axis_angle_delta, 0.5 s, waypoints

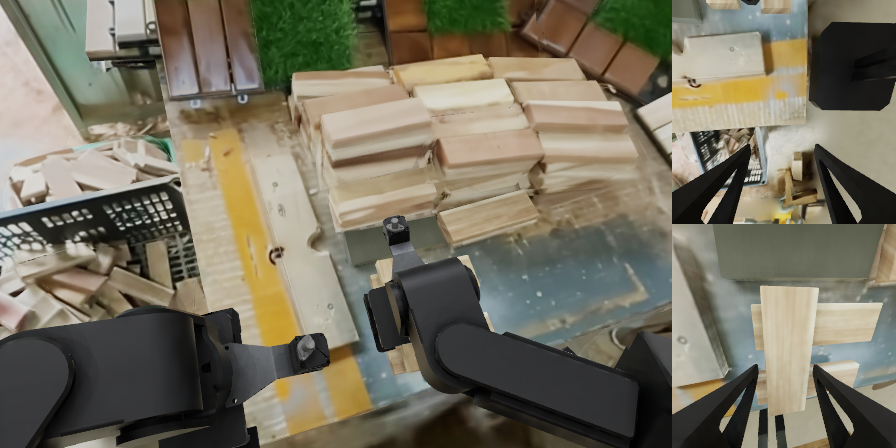R 502 -18 32, 10 -18 -98, 2 -98 18, 63. L 452 207 116, 0 -20 -98, -100 -2 0, 72. Camera 392 173 583, 41 -21 -89, -23 -97 12

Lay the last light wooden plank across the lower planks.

right position: 2.7 -2.8 4.2; rotation: -0.02 -0.15 0.99 19.7; gripper: 6.7
left position: 0.0 0.0 0.0; rotation: 0.30 0.03 -0.95 0.1; gripper: 7.2
